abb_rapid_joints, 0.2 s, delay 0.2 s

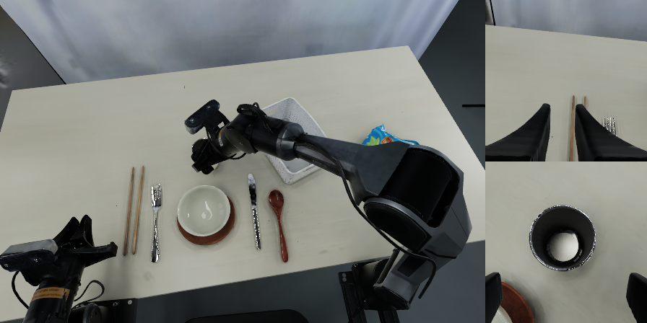R joints 45 108 -76 -2 35 8, 335 15 130, 36 29 -89, 61 -80 -2, 90. L joints 9 4 -1 -22 23 17, 181 291 177, 95 0 -31, 2 -100 8, 16. Camera -8 -2 718, 46 -6 -89, -14 -99 0
T_ROB_R: MoveAbsJ [45.2,108.1,-76.1,-1.9,35.4,8.0], vmax, fine, tool0;
T_ROB_R: g_MoveTo 89.8;
T_ROB_L: MoveAbsJ [9.1,4.2,-0.8,-21.5,23.2,16.5], vmax, fine, tool0;
T_ROB_L: g_MoveTo 16.3;

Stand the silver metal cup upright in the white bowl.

T_ROB_R: MoveAbsJ [45.3,110.9,-76.5,-3.9,31.2,9.5], vmax, fine, tool0;
T_ROB_R: g_MoveTo 91.9;
T_ROB_L: g_MoveTo 17.0;
